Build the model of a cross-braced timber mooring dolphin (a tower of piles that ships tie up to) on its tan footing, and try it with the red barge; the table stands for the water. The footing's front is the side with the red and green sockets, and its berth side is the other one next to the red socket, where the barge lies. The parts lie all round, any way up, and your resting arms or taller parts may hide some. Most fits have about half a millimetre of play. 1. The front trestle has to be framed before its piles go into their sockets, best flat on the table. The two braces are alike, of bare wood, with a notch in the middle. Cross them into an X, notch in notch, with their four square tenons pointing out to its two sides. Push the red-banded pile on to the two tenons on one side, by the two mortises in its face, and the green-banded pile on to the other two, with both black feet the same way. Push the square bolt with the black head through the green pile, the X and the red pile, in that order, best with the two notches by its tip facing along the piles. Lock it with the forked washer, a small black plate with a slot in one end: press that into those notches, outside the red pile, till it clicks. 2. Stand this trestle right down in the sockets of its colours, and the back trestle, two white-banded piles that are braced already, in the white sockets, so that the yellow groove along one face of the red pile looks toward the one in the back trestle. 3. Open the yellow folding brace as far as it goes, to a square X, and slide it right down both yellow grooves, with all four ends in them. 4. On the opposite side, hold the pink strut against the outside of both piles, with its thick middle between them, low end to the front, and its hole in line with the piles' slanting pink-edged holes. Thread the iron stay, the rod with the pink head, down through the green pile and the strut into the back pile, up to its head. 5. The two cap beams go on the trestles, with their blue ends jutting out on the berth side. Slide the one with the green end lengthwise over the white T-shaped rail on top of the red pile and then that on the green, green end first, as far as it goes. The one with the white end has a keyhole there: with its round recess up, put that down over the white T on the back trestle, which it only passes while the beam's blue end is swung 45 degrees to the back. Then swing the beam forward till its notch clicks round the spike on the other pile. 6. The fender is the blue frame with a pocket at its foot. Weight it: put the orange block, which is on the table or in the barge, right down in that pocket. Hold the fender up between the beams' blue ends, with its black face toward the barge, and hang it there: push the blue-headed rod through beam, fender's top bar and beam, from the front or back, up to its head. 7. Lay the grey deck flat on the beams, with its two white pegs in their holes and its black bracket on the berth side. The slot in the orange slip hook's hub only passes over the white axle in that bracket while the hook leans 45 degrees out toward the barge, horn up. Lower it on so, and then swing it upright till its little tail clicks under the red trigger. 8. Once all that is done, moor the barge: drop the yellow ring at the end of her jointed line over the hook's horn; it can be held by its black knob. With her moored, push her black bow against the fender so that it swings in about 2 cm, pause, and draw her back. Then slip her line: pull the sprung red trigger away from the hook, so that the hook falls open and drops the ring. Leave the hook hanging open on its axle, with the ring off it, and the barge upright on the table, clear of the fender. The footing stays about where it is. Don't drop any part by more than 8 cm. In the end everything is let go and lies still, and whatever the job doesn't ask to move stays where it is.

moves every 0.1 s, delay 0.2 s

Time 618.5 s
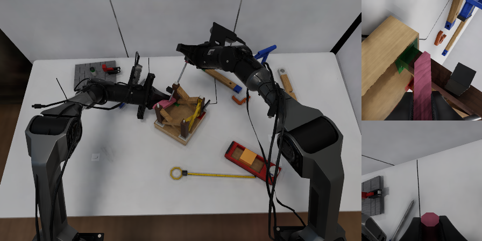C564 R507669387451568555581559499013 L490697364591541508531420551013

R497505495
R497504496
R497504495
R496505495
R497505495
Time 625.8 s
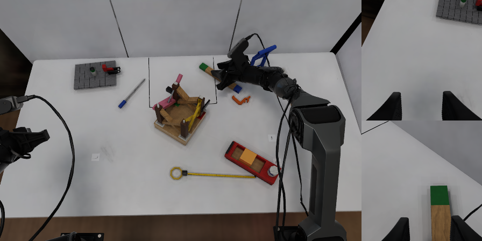C564 R531699398433552553564504577032 L409639310481574564595498530032

R510490508503501501500 L495499504502499502500
R506492506 L494499504502499502500
R502495503 L495498503
R500499500 L497499502
hold
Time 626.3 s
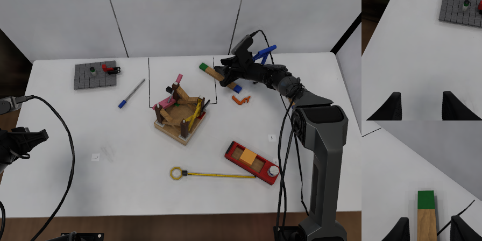C564 R534696401433549556565502576032 L408639311480573565595498531032

hold
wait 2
R499512498
R499522498499500499500
R499522498
R499525497
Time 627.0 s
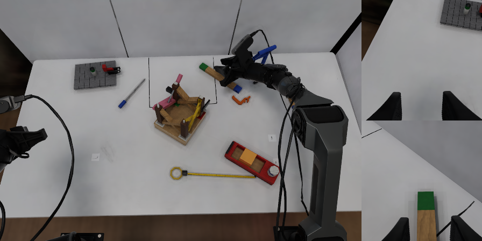C564 R534698401433549555564501577032 L408639311480573566595498532032

R499524498
R498524498
R498523498
R498517498
R498514498
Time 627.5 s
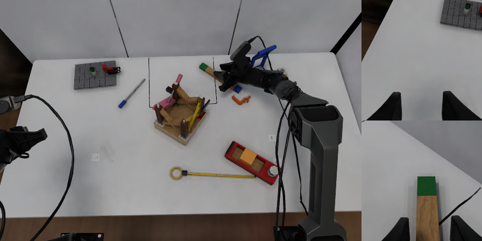C564 R534706400433550555564501577032 L408639311479573566595498532032

R498512498
R499513498
R498515498
R498515498
R498512499
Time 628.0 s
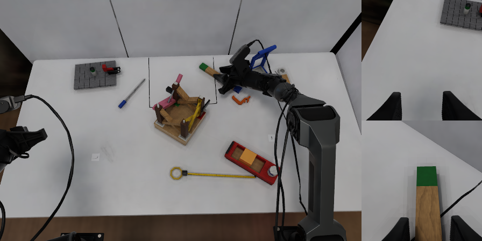C564 R534709400433550555564501577032 L408639311479573566595498532032

R498508499
R497505500
R497503500
R498503500
R498503500
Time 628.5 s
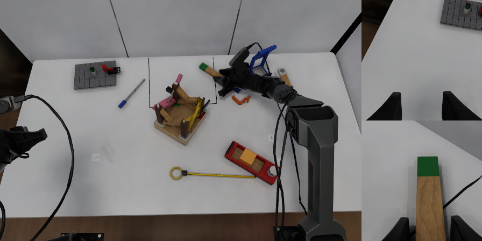C564 R534711400433551555564502577032 L408639311479573566595498532032

R498503500
R499502500
hold
hold
hold
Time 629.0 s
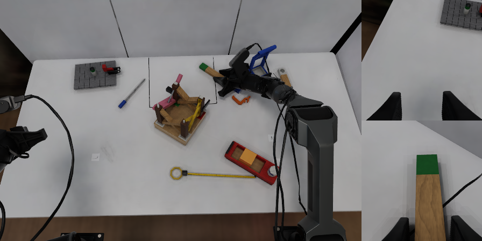C564 R534712400434551555565502576032 L408639311479573566595498532032

R500500500500500500468
R500500500500500500468
R500500500500500500480
R500500500500500500480
R500500500500500500480
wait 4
R500493500
R500486499499500499490
R500480499
R500474499
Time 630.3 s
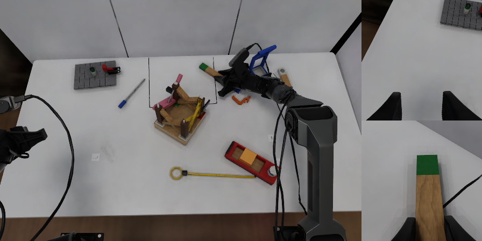C564 R534712400434551555565502576022 L408639311479573566595498532032

R502471490499499500490
R504471480497499500490
R509469466496498500490
R511466457495497500490
R516463445495496500490
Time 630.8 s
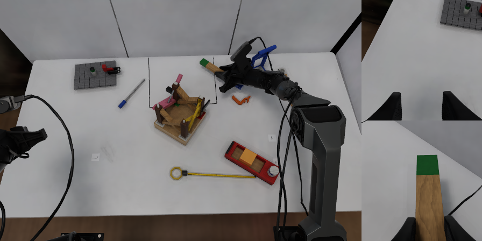C564 R534701396434552553564503577022 L408639311479573566595498532032

R520462437496496500490
R518465428497496500490
R516468423498496500490
R509473421500496501490
R504476420501496502490
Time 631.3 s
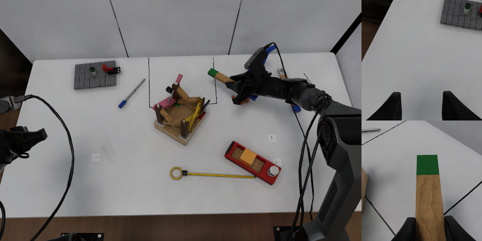C564 R541685371432555548561507579022 L408639311479573566595498532032

R494481427504495501490
R487483436506495501490
R478489464506496501490
R470495487505498501490
R478498499
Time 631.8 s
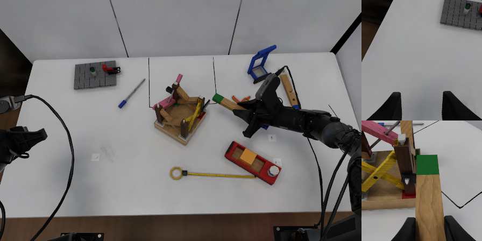C564 R540677343429553547556503582022 L408639311479573566595498532032

R491501500
R500503499
R501503498
R501503497
R501503497
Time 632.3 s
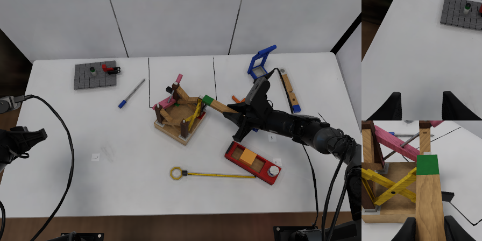C564 R534676344428550548556501583022 L408639311479573566595498532032

R501503497
R501502498
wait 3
R498500502
R496499504
R494499506
R495499506
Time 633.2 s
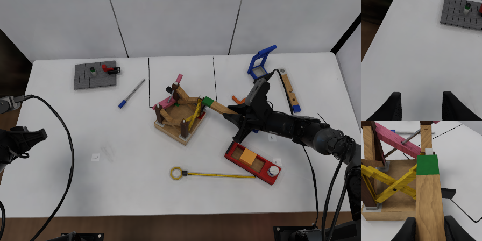C564 R534677343428551548556501583022 L408639311479573566595498532032

R493498508
R492497508
R491497509
R500500500
R500500500
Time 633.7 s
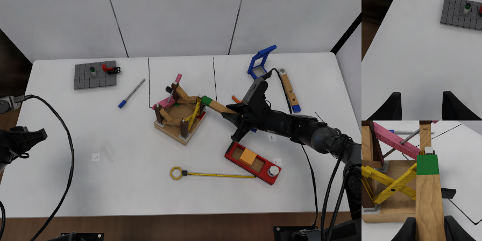C564 R533677344429552548556501583022 L408639311479573566595498532032

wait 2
R498499500
R500498500
R503496499500497502490
R503496499500497502490
R501497500
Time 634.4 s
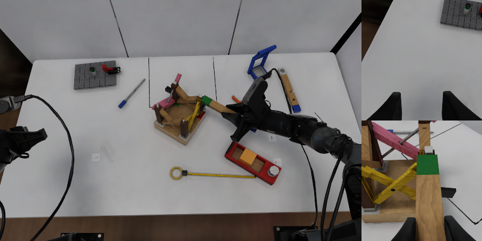C564 R533677344429551548556501583022 L408639311479573566595498532032

R499498501
R500498502
R500497502
R500497502
R500498501
